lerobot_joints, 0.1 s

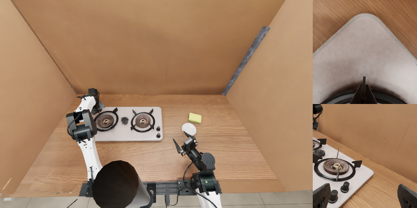R joints 3 2 1 1 -29 -15, 219 -160 209, 86 52 1, 50 -83 27, 72. L joints 17 136 114 -47 -12 -29, 512 438 67, 27 30 -91, 73 -68 0, 3. Camera -67 -14 834, 65 -2 -76, -2 -100 1
{"right_j1.pos": 3.0, "right_j2.pos": 1.8, "right_j3.pos": 1.3, "right_j4.pos": 1.1, "right_j5.pos": -29.0, "right_j6.pos": -15.2, "right_grip.pos": 79, "left_j1.pos": 17.0, "left_j2.pos": 136.5, "left_j3.pos": 114.3, "left_j4.pos": -47.3, "left_j5.pos": -12.3, "left_j6.pos": -28.6, "left_grip.pos": 3}

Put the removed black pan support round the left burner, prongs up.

{"right_j1.pos": 3.0, "right_j2.pos": 1.8, "right_j3.pos": 1.3, "right_j4.pos": 1.1, "right_j5.pos": -29.0, "right_j6.pos": -15.2, "right_grip.pos": 79, "left_j1.pos": 17.1, "left_j2.pos": 136.7, "left_j3.pos": 112.0, "left_j4.pos": -46.4, "left_j5.pos": -12.6, "left_j6.pos": -29.4, "left_grip.pos": 0}
